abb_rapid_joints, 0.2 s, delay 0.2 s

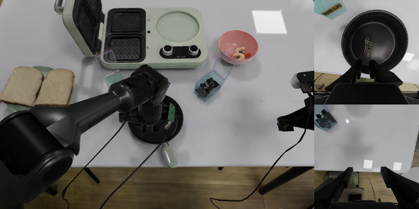R joints -12 73 -51 0 58 -16, 251 -337 141, 22 -6 -97, 8 -99 8, 70. L joints -45 117 -84 -1 63 -48, 284 29 43, -3 3 -100, 11 -99 -4, 17. Camera 17 10 680, 47 0 -88, -1 -100 0
T_ROB_R: MoveAbsJ [-12.5,72.8,-50.7,0.2,58.2,-16.4], vmax, fine, tool0;
T_ROB_R: g_MoveTo 70.3;
T_ROB_L: MoveAbsJ [-44.7,116.5,-84.2,-1.4,63.4,-47.8], vmax, fine, tool0;
T_ROB_L: g_MoveTo 16.7;

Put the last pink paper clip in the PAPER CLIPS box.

T_ROB_L: MoveAbsJ [-45.0,118.4,-81.4,-1.5,57.1,-45.7], vmax, fine, tool0;
